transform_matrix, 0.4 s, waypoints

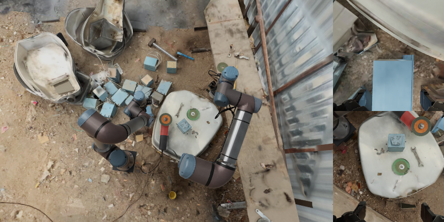R 446 -279 424, -1 0 -100, 71 71 -1, 88. L 434 227 -3, -1 0 -100, -96 -28 1, 87. Camera -58 -27 1615, 30 4 -95, 13 -99 0
right matrix: -0.707 0.707 -0.007 0.446 0.707 0.707 -0.004 -0.279 0.002 -0.008 -1.000 0.424; gripper: 0.088
left matrix: 0.278 -0.961 -0.005 0.434 -0.961 -0.278 -0.002 0.227 0.000 0.006 -1.000 -0.003; gripper: 0.087

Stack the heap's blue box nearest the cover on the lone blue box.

right matrix: -0.707 0.707 -0.006 0.446 0.707 0.707 -0.003 -0.279 0.002 -0.006 -1.000 0.424; gripper: 0.087
left matrix: 0.274 -0.962 -0.008 0.435 -0.962 -0.274 -0.001 0.228 -0.002 0.008 -1.000 -0.057; gripper: 0.088
